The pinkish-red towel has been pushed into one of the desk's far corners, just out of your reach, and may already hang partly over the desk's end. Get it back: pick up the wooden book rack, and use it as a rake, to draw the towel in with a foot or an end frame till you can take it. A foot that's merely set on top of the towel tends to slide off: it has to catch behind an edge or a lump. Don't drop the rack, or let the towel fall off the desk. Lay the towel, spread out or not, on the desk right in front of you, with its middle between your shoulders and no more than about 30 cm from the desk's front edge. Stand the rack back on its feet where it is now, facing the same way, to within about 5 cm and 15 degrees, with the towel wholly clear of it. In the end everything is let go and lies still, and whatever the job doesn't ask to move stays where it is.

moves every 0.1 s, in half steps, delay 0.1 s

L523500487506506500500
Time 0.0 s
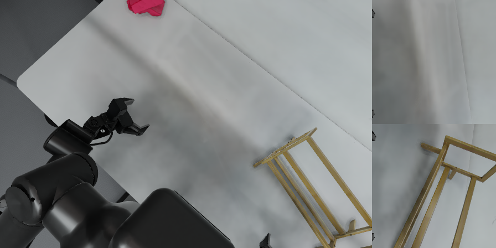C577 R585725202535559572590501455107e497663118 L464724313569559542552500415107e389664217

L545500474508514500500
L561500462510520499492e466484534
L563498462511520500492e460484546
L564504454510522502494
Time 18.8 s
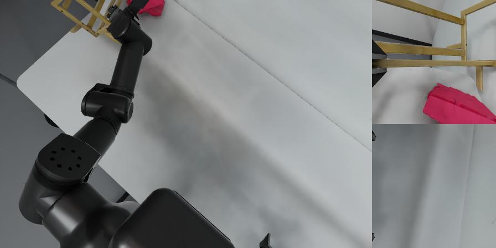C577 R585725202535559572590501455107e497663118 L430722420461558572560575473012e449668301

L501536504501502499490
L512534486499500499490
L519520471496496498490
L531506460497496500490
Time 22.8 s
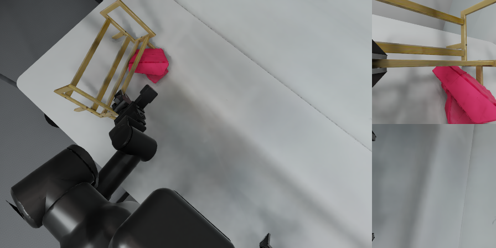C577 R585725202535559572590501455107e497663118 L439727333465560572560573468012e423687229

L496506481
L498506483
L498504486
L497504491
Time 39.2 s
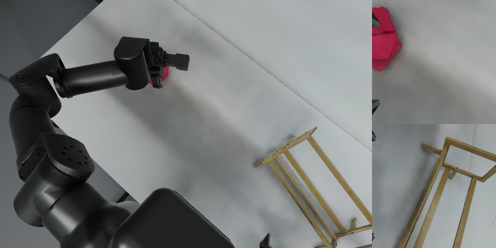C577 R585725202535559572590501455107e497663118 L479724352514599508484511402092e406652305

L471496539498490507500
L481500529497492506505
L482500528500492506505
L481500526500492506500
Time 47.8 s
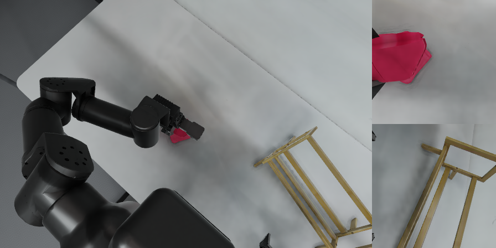C577 R585725202535559572590501455107e497663118 L491730299507600498445503416040e413662301

L528502424496516498490
L520498454499512499490
L524496458500512497490
L527496447500514497490
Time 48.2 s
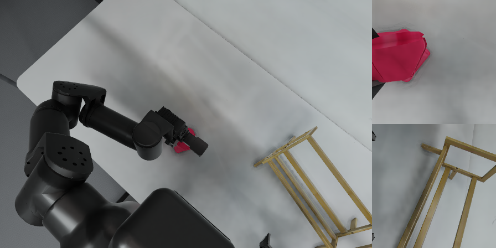C577 R585725202535559572590501455107e497663118 L495731288507600496438501422040e418666299

L532496432499516496490e536530483
L522496457500512497490e520526481
L517506451499512499490
L523506443499512499490
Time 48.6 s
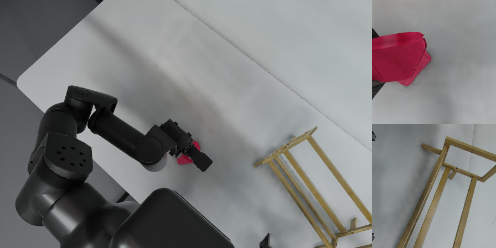C577 R585725202535559572590501455107e497663118 L500731277509599495430502428040e424670297

L528504430499514499490
L521500461500510497490
L519508462500508497490
L524516458501508499490e522528468
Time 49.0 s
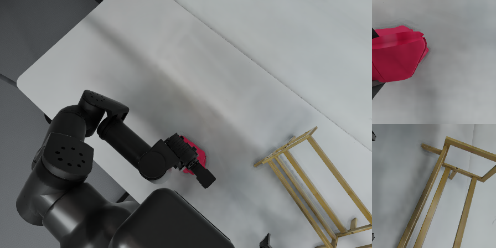C577 R585725202535559572590501455107e497663118 L504732266508599493425501434040e430674295

L523518451499508499490e522530462
L512514464
L511514476501502499490
L510516482
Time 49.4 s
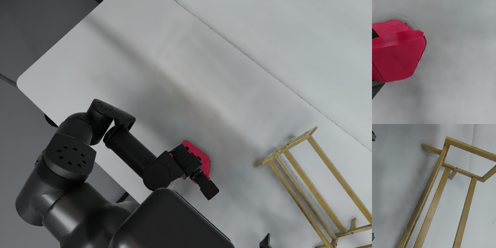C577 R585725202535559572590501455107e497663118 L507736257509599492422502438040e434679289

L508516482e497518473
L507512487e492516471
L503512486497500500490
L506508492
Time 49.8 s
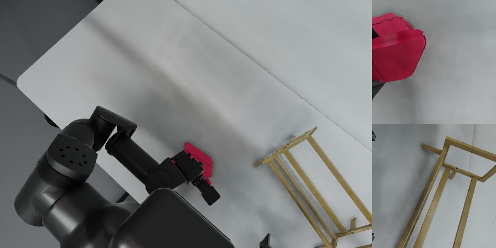C577 R585725202535559572590501455107e497663118 L508738254509599492421502438040e435681285

L506508495
L506508495
L506506495
L506504495e495510480
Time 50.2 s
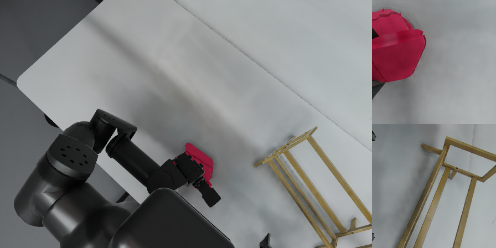C577 R585725202535559572590501455107e497663118 L509740252508599492421501438040e435682283

L506502497e492508483
hold
hold
L501498504
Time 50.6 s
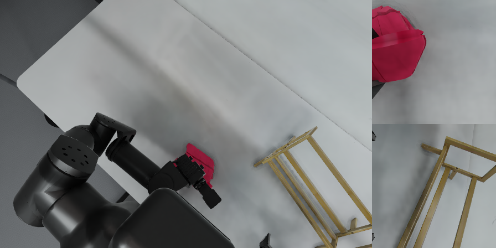C577 R585725202535559572590501455107e497663118 L509741251509599491421501438040e434683281

L501498504
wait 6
L496506496
L490510493
L482516487
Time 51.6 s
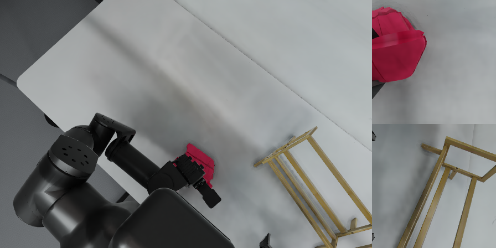C577 R585725202535559572590501455107e497663118 L509741252509599492421502438040e433683280

L481518485
L481518485
L488512490e479508478
L488510490e481508477
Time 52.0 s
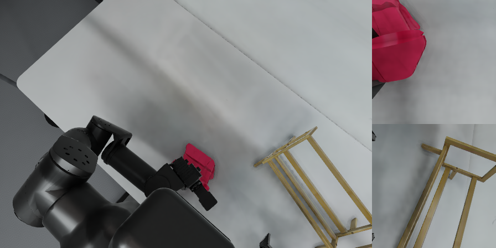C577 R585725202535559572590501455107e497663118 L507744250510599492421503438040e430684278

L488510490
L489510491
L490510493
L487510493
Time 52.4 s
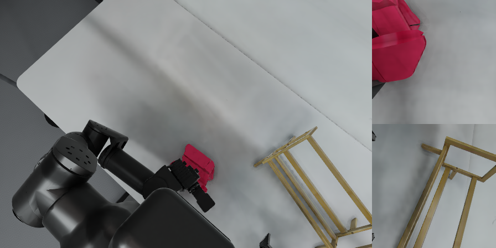C577 R585725202535559572590501455107e497663118 L505745248510599492421503438040e428685275

L487510493
L492508494e488504484
L496504496e490504487
L496504496
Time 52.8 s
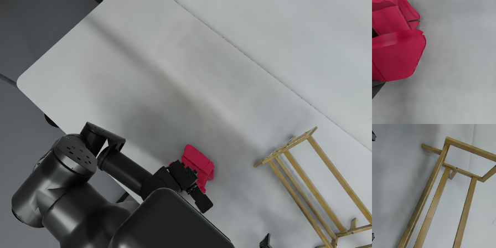C577 R585725202535559572590501455107e497663118 L504746248510599492421503438040e426685274

L497502497
L497502497
L497502497
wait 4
L499500499500502500540
L500500500500502500540
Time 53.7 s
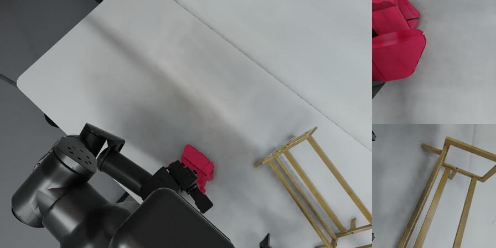C577 R585725202535559572590501455107e497663118 L504747247509599492421502438041e426685273

L500500500500500500540
L500500503501500499535
L500500503501500499521
L501500501500500500511
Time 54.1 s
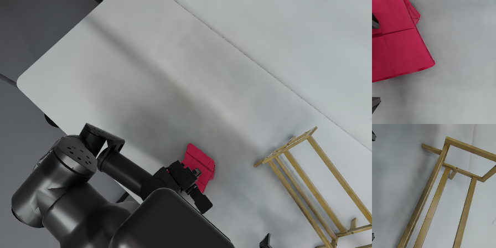C577 R585725202535559572590501455107e497663118 L503747247509599492421502439090e426685273

hold
hold
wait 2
L501472504
L500448508
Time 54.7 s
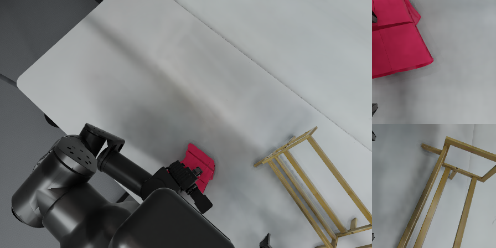C577 R585725202535559572590501455107e497663118 L503746247509599492421502439097e426685274

L495420527
L486404538500496497500
L479430553500492494500e462478527
L467466558500492494500e439476517
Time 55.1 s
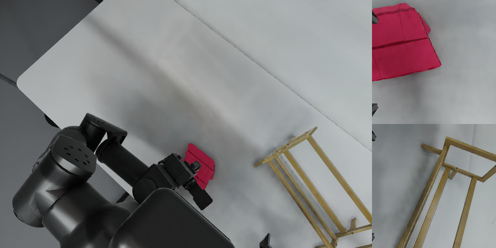C577 R585725202535559572590501455107e497663118 L501730253510599491422502437097e426682281

L454482560497488497500
L469486540499492499500
L470488542499492499500
L463488548497490497500
